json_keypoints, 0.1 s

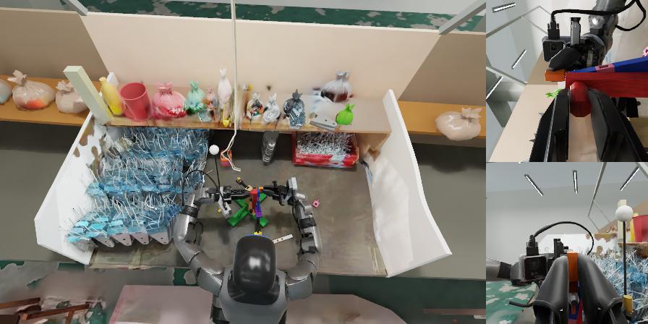R 313 -15 281, -10 85 51, 99 12 0, 8. L 302 41 254, 11 -99 2, 2 -1 -100, 16. Camera -134 31 1120, 56 4 -83, 7 -100 1
{"right": {"points": [325.8, -117.5, 220.0, 299.7, -16.8, 281.4, 327.0, -13.6, 281.5]}, "left": {"points": [288.2, 160.4, 252.3, 302.3, 41.0, 236.2, 301.6, 41.5, 272.0]}}

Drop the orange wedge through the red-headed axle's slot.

{"right": {"points": [325.7, -117.4, 219.4, 289.3, -17.9, 280.8, 337.6, -12.1, 280.9]}, "left": {"points": [288.3, 160.4, 252.8, 302.4, 41.1, 245.4, 302.0, 41.5, 265.4]}}
